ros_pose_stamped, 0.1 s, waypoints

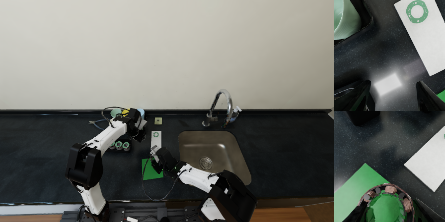R 262 8 71, 50 51 -70, 74 -68 2, 46. L 397 106 105, 23 -19 -95, -55 -84 3, 54. Camera -42 -38 849, 66 -3 -75, -2 -100 2
right_pose: {position: {x: 0.2616, y: 0.0080, z: 0.0710}, orientation: {x: -0.843, y: -0.374, z: -0.359, w: 0.145}}
right_gripper: {position: 0.0458}
left_pose: {position: {x: 0.3965, y: 0.1063, z: 0.1051}, orientation: {x: 0.948, y: -0.280, z: 0.141, w: 0.059}}
left_gripper: {position: 0.0543}

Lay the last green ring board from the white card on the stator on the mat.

right_pose: {position: {x: 0.2520, y: 0.0178, z: 0.0874}, orientation: {x: -0.849, y: -0.360, z: -0.360, w: 0.143}}
right_gripper: {position: 0.0252}
left_pose: {position: {x: 0.4175, y: 0.0841, z: 0.1134}, orientation: {x: 0.965, y: -0.200, z: 0.162, w: 0.045}}
left_gripper: {position: 0.0538}
